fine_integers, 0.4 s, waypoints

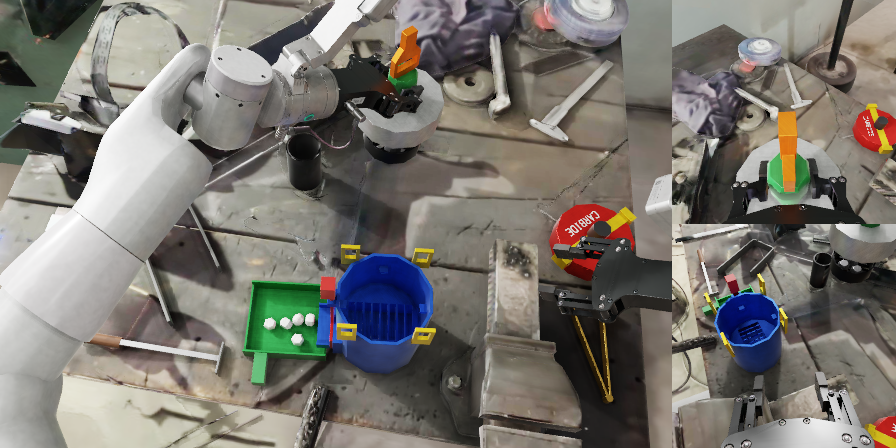R 463 -115 272, 25 78 -57, 95 -31 0, 48. L 677 89 299, 62 -61 -49, -70 -71 1, 36. Camera 169 87 879, 46 7 -89, 16 -99 0
46296,-11523,27218,-19258,-14027,-10078,4805,67650,8886,29913,22410,-9073,13106,3596

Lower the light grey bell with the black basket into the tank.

46326,-11536,27241,-19243,-14035,-10055,4776,62304,8430,33823,22814,-8413,13665,0
